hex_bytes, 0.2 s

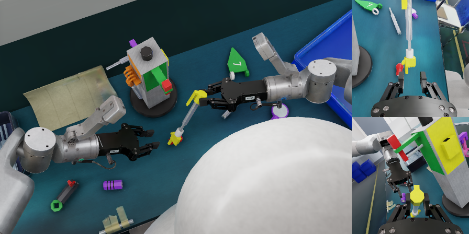R 65 849 280, -99 8 -11, -5 51 86, 21. L -60 912 197, 85 49 20, 39 -31 -87, 28. Camera 1034, 0 96 27, 100 0 0

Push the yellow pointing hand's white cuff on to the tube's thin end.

9DA8B18159025B45CFFFF7E27F980380C7F57F996A
